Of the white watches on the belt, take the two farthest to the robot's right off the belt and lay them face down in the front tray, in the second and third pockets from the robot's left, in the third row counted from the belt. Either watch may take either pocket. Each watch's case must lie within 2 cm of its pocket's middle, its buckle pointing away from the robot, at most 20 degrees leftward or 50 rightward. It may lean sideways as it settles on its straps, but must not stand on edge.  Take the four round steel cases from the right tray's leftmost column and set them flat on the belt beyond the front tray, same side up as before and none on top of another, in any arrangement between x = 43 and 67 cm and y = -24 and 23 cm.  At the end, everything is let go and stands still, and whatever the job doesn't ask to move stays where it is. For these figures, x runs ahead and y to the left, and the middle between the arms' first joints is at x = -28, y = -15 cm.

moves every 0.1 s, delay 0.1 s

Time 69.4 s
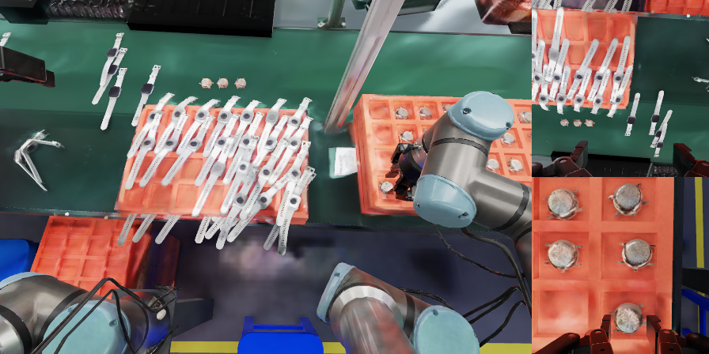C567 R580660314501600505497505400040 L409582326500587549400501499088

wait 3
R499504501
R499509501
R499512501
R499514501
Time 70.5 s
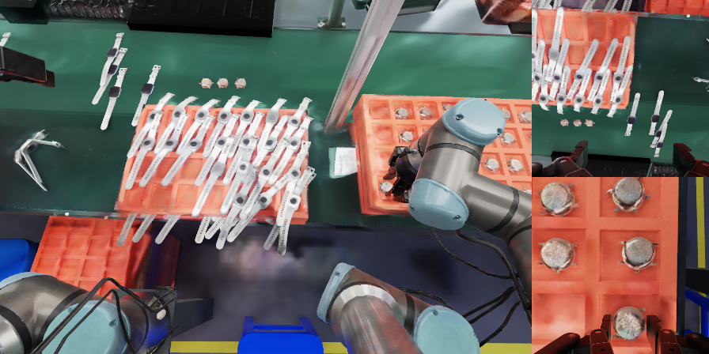C567 R580664315501600505497505400040 L409582326500587549400501499088

R499505500
R499503500
R499503500
R499503500
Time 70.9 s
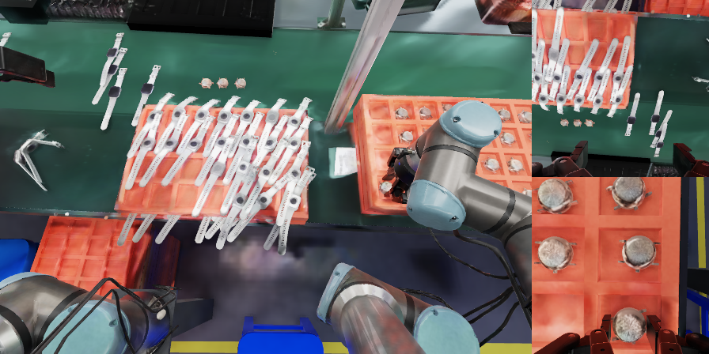C567 R580665315501600505497505400040 L409582326500587549400501499088

R500503500
R500502500
R500501500499500501470
R500501500499500501470
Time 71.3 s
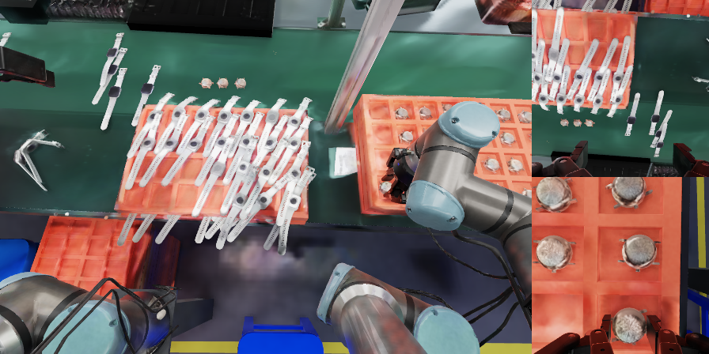C567 R580666315501600505497505400040 L409582326500587549400501499088

R500500500500500501470
hold
R500497501500500500476
R500495500500500500476
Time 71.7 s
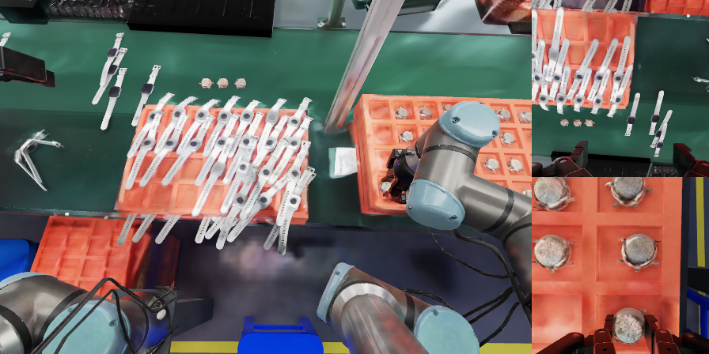C567 R580666314500600504497504400034 L409582326500587549400501499088

R500491500500500500476
R500487500
R500483500
R500479500
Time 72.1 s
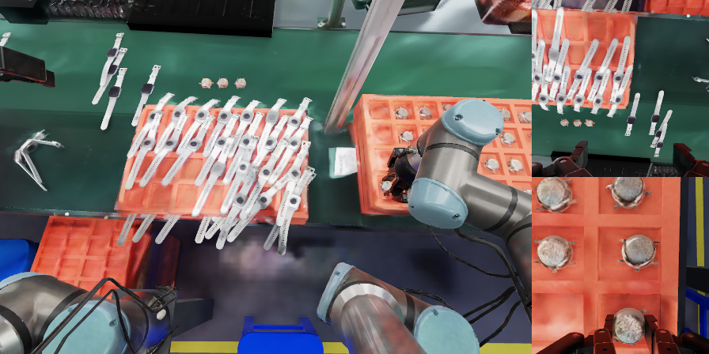C567 R580665314500600504497504400034 L409582326500587549400501499088

R500477500
R500480500
R500485500
R500490500
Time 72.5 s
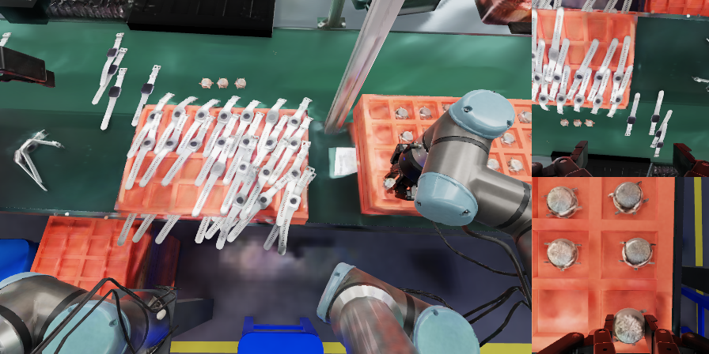C567 R580660314499600504497504400034 L409582326500587549400501499088

R500495500
R500497500
hold
hold
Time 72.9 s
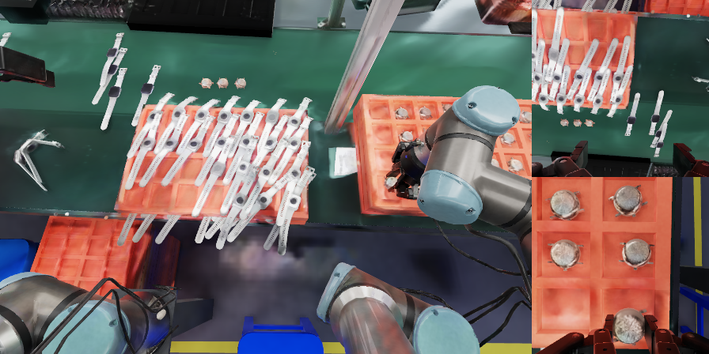C567 R580658314500600504497504400034 L409582326500587549400501499088

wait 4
R499499502
R494496508500501500490
R486492517499503501490
R476487527498504501490
R464483538497506502490
R450480547497507502490
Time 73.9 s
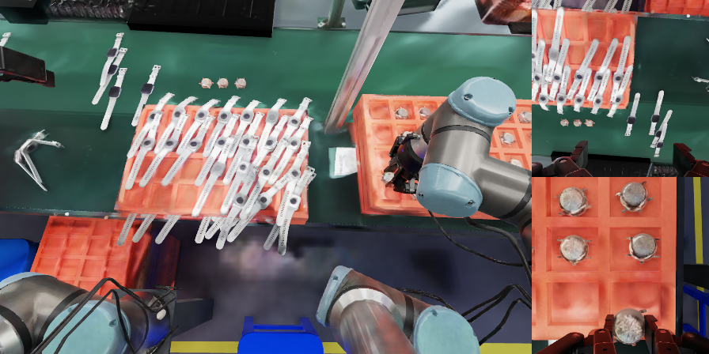C567 R577656318499600504495504400034 L409582326500587549400501499088

R436479554496509502490
R421479558495510502490
R407481559495510502490
R394484557494511501490
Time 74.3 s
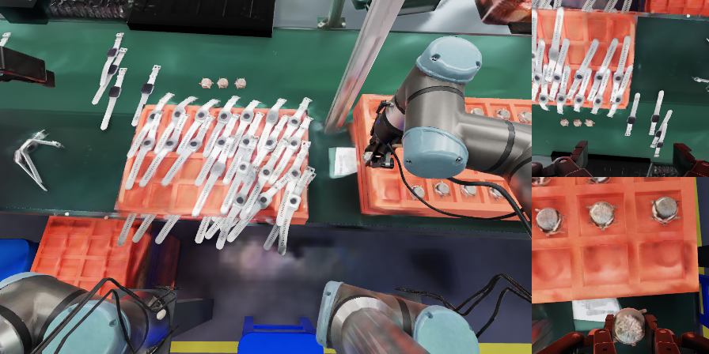C567 R563651330498600501488501401034 L409582326500587549400501499088

R382488551494511501490
R406493537495508500490
R401497530495508500490
R398500522496508499490
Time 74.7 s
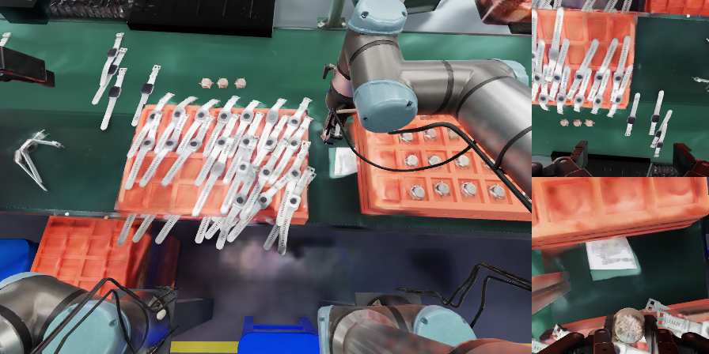C567 R538647343497600497480496402034 L409582326500587549400501499088

R391503517496509499490
R389505511496509498490
R396507505496508498490
R411507500496506498490
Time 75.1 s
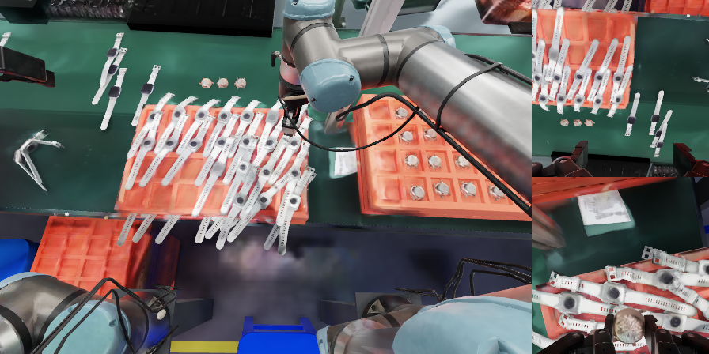C567 R513647347498600494473493404034 L409582326500587549400501499088

R433507497497504498490
R456505497498503499490
R475504498
R487503499
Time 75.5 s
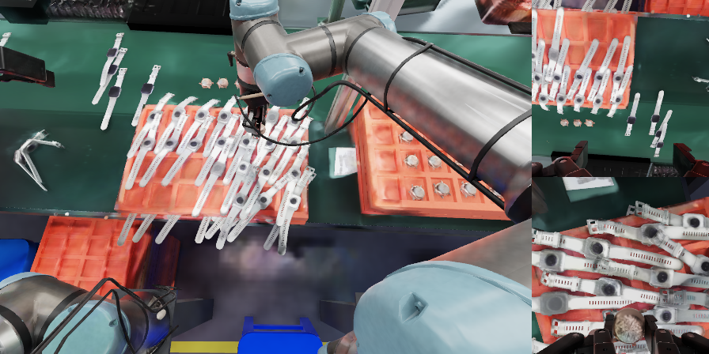C567 R496648347499600492469492405034 L409582326500587549400501499088

R494502499
R497502499
R498502499
hold
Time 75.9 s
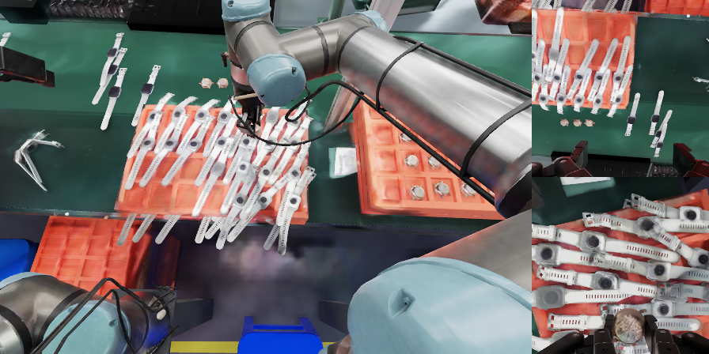C567 R493649347499600491468491406034 L409582326500587549400501499088

hold
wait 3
R500499504
R497499515501504499490
R492498531501510499490
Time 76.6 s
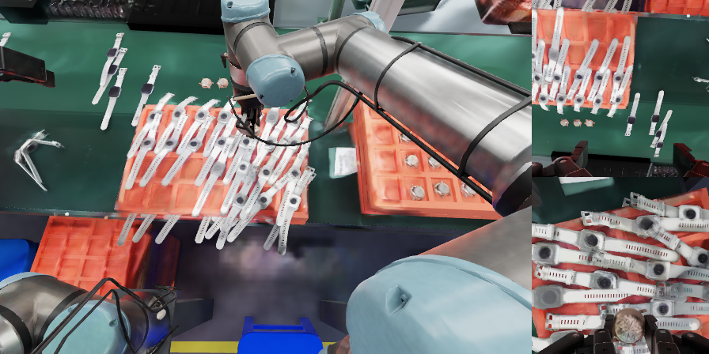C567 R493649347499600491468491406034 L409582326500587549400501499088

R486498550502516498490
R480499569502523498490
R476502586503529497490
R473507600504534497490
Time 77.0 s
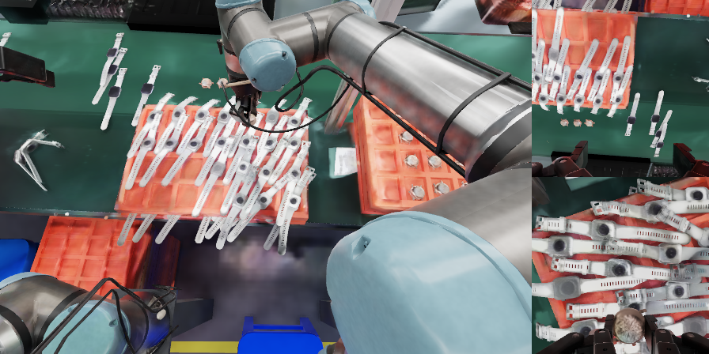C567 R490649357499600492457493410034 L409582326500587549400501499088

R471513609504538497490
R470520614505542497490
R471527614505544498490
R472533611505545498490
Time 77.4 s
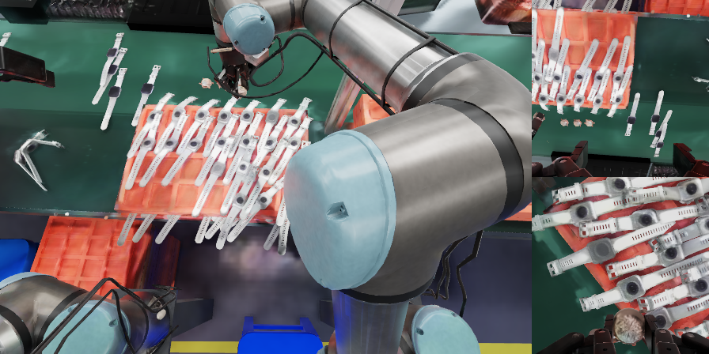C567 R482651382500600496432497427034 L409582326500587549400501499088

R475539605505544498490
R479543596505543499490
R482545585505541499490
R486544573504537500490
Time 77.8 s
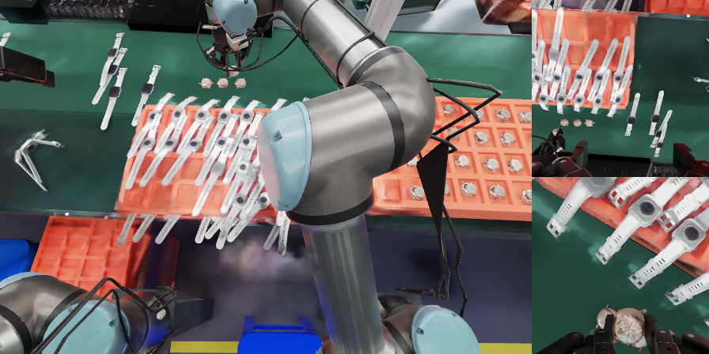C567 R475660408501600500410501456034 L409582326500587549400501499088

R490541560504532500490
R493535546503526500490
R496526532502519500490
R498517520501513500490
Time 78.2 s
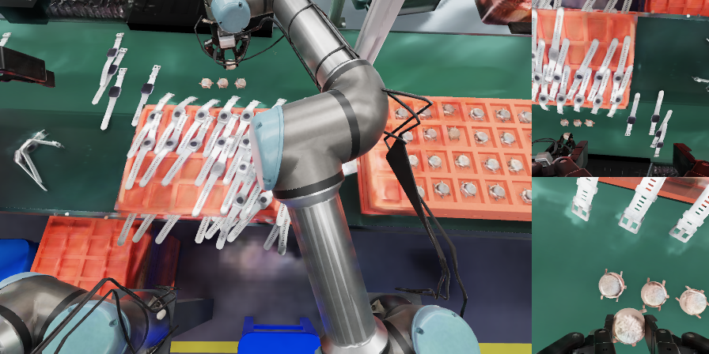C567 R472669423501600503401502483034 L409582326500587549400501499088

R500510512501508500490
R501506506500504500490
R501503503
R501502502
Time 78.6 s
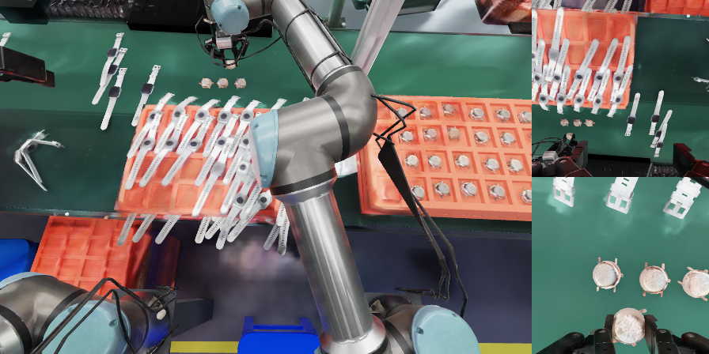C567 R471673427501600504400502491034 L409582326500587549400501499088

hold
hold
R501506500
R501511500
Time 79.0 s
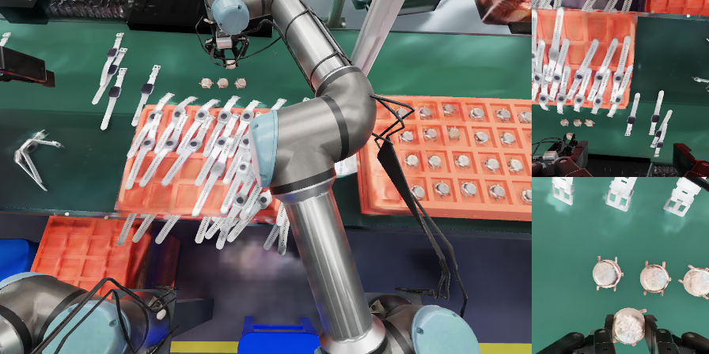C567 R471673427501600504400502492034 L409582326500587549400501499088

R501516500
R500520499
R500517499
R500516499
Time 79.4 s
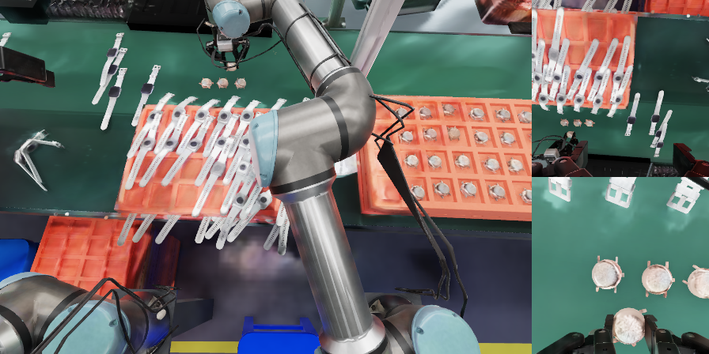C567 R472676428501600504400502492034 L409582326500587549400501499088

R500514499
R500512500
R500510500
R500507500
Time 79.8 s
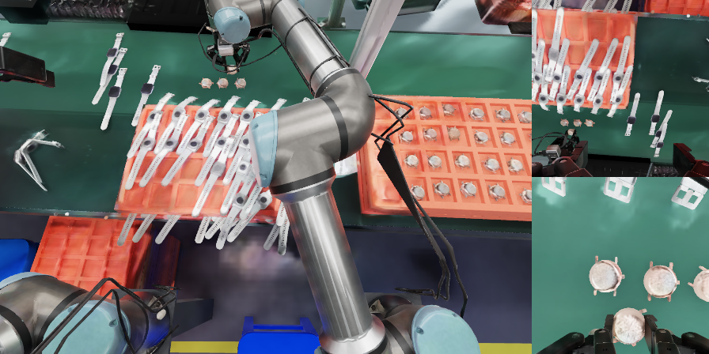C567 R472679427501600504400502492034 L409582326500587549400501499088

R500506499
R500504499500500500514
R500502499500500500506
R500501499501500500506
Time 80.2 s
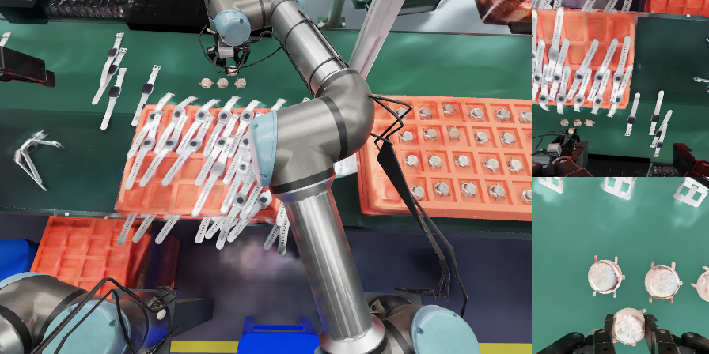C567 R472681427501600503400502492034 L409582326500587549400501499088

R499500500501500500506
R499493500
R499485500
R499479500
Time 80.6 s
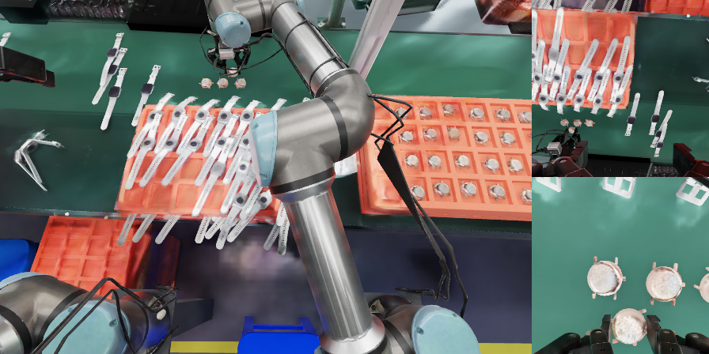C567 R472682427501600504400502492039 L409582326500587549400501499088

R499476500
R499474500
R499473500
R499478500
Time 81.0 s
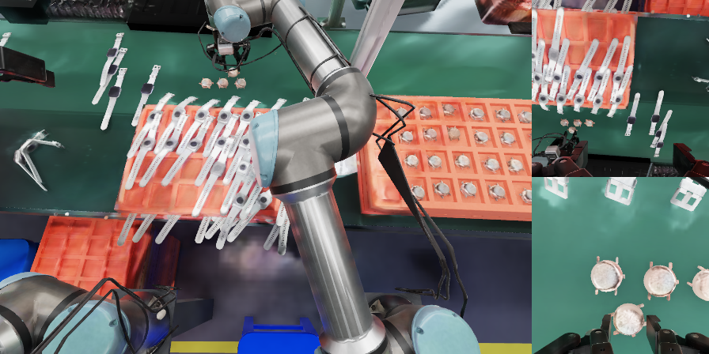C567 R472677427501600504400502492039 L409582326500587549400501499088

R499484500
R499489500
R499493500
R499495500
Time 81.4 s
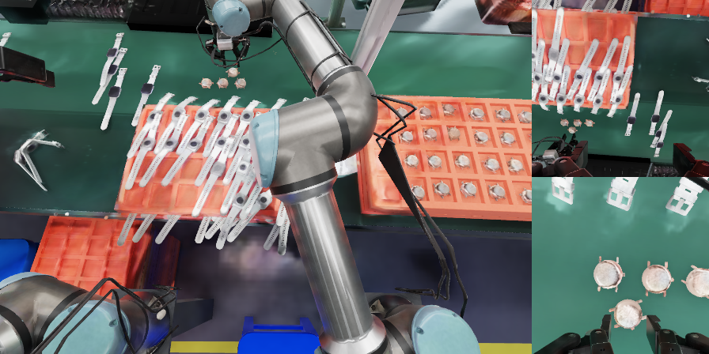C567 R472674427501600504400502492039 L409582326500587549400501499088

R499496500
R499497500
hold
hold
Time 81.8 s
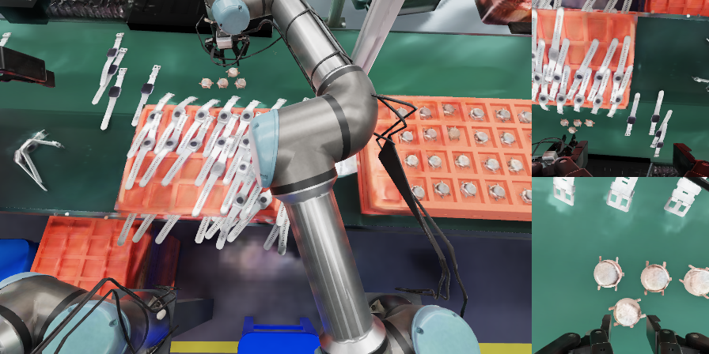C567 R472672427501600504400502492039 L409582326500587549400501499088

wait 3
L500501503
L501503512499500501500
L501507526497500501500
L500513544495501502500
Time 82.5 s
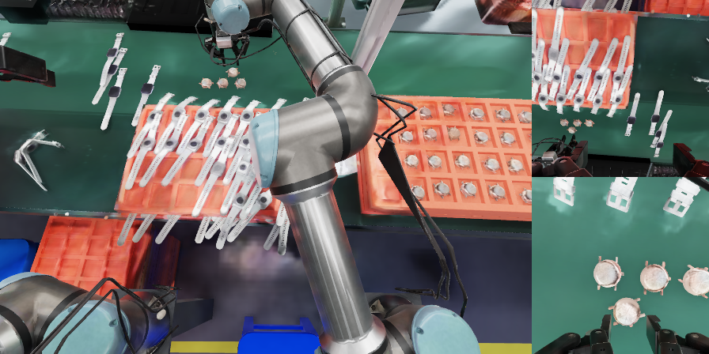C567 R471672427501600504400502492039 L409582327500588548400500499088

L499520563493501503500
L495531580491501503500
L490545595490501503500
L483561607489501503500
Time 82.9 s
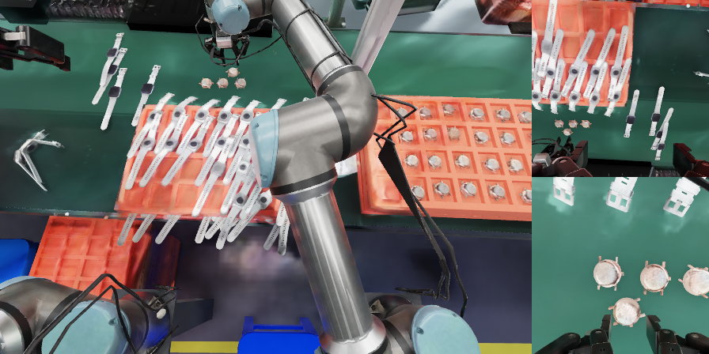C567 R471672427501600504400502492039 L409586340498590543400498500088

L485552585491501502500
L478566590490501502500
L470581592490502501500
L474567573492501501500
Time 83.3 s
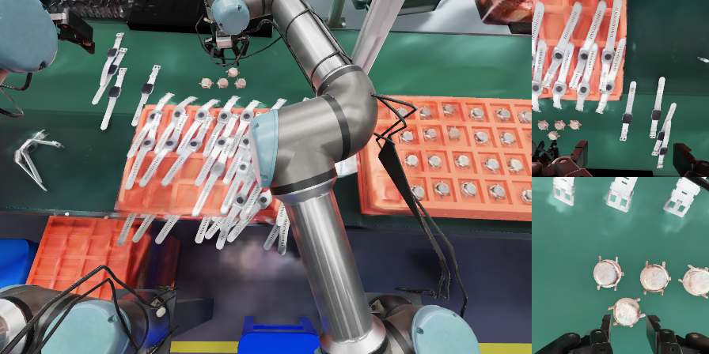C567 R471672427501600504400502492039 L405600363497593535400496501088

L465585578491502500500
L458600578490501499500
L465583561492501499500
L457599562491501499500
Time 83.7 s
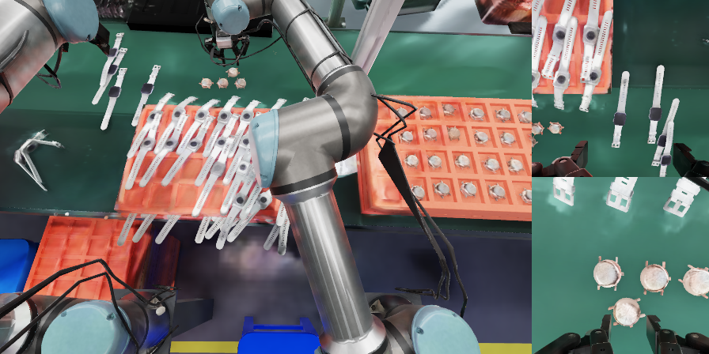C567 R471672427501600504400502492039 L397620382497596528400496503088

L452609557491501499500
L461589544493501499500
L457598540493501498500
L457600534493501498500
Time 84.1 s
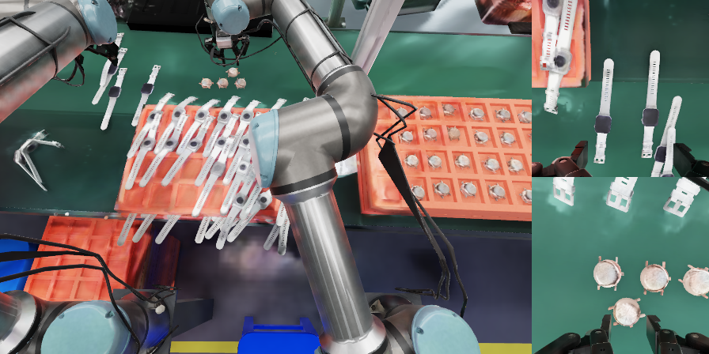C567 R471672427501600504400502492039 L386643395498598521400497504088

L457601529493501498500
L460593523494501498500
L469573516496501498500
L479549509497500499500
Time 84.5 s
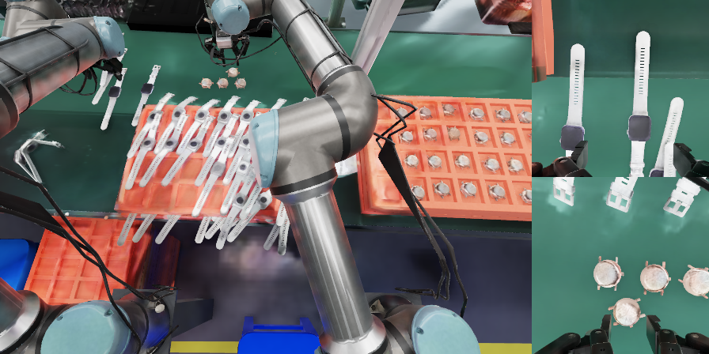C567 R471672427501600504400502492039 L376666402500599515400499504088

L488529505
L494515503
L497507502
L498503501
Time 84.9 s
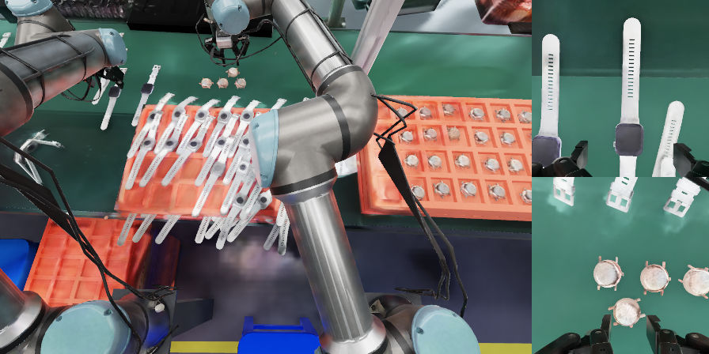C567 R471672427501600504400502492039 L372675404500599514400500504088

hold
hold
hold
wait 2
L501503502500500500460
